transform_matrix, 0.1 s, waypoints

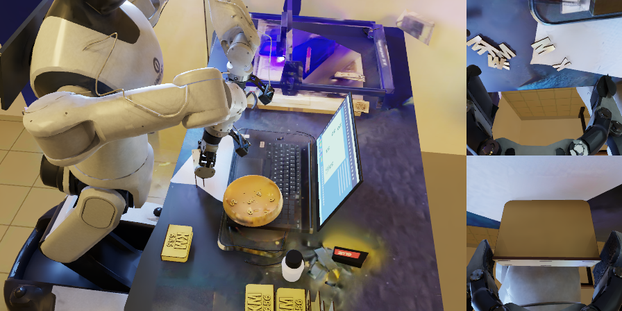R 204 65 56, -32 -9 -94, 28 -96 0, 112. L 271 291 95, -13 1 -99, -10 -100 0, 108. Camera 436 -860 1037, -10 70 -70, 99 13 -1
right matrix: 0.907 0.276 -0.319 0.204 0.260 -0.961 -0.092 0.065 -0.332 0.000 -0.943 0.056; gripper: 0.112
left matrix: 0.986 -0.097 -0.132 0.271 -0.096 -0.995 0.013 0.291 -0.133 0.000 -0.991 0.095; gripper: 0.108

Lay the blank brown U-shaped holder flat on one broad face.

right matrix: 0.905 0.361 -0.225 0.202 0.351 -0.933 -0.083 0.065 -0.240 -0.004 -0.971 0.066; gripper: 0.091
left matrix: 0.959 -0.256 -0.119 0.264 -0.253 -0.967 0.035 0.289 -0.124 -0.003 -0.992 0.091; gripper: 0.067
